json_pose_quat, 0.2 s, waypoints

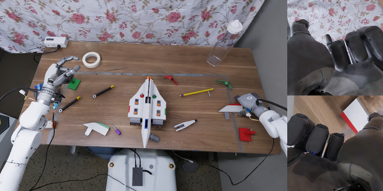R 523 -547 47, 10 -27 -96, -99 -1 -10, 68, tips -48 -129 235, -45 -210 237, -13 -144 135, 8 -147 132, 28 -154 129. L 575 288 348, 35 -94 3, 91 33 -26, 45, tips -64 139 226, -64 194 227, -25 147 126, -5 154 128, 13 161 121. Camera 149 4 947, 43 0 -90, 2 -100 1
{"right": {"position": [0.523, -0.547, 0.047], "rotation": [0.059, 0.699, -0.701, 0.133], "gripper": 0.068, "thumb": [-0.048, -0.129, 0.235], "index": [-0.045, -0.210, 0.237], "middle": [-0.013, -0.144, 0.135], "ring": [0.008, -0.147, 0.132], "little": [0.028, -0.154, 0.129]}, "left": {"position": [0.575, 0.288, 0.348], "rotation": [0.531, 0.318, 0.621, -0.481], "gripper": 0.045, "thumb": [-0.064, 0.139, 0.226], "index": [-0.064, 0.194, 0.227], "middle": [-0.025, 0.147, 0.126], "ring": [-0.005, 0.154, 0.128], "little": [0.013, 0.161, 0.121]}}

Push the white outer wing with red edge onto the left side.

{"right": {"position": [0.525, -0.551, 0.025], "rotation": [0.061, 0.699, -0.701, 0.130], "gripper": 0.070, "thumb": [-0.048, -0.130, 0.235]}, "left": {"position": [0.575, 0.287, 0.348], "rotation": [0.530, 0.319, 0.621, -0.482], "gripper": 0.048, "index": [-0.063, 0.194, 0.227]}}
